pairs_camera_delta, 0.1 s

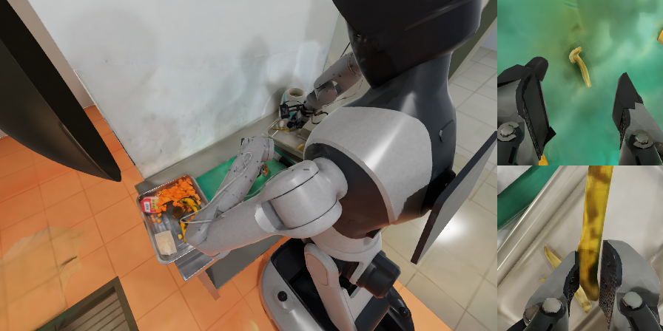R 207 -180 1088, -43 53 73, -5 -82 57, 14. L 8 30 983, -10 34 93, 99 2 10, 40. Camera 859, 0 -62 -78

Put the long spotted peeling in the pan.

R: position x=+19 y=+5 z=+24 rotation rx=-0.5 ry=+1.3 rz=+1.0 grip=-6 | L: position x=+21 y=-7 z=+12 rotation rx=-1.0 ry=+2.4 rz=+3.1 grip=-1
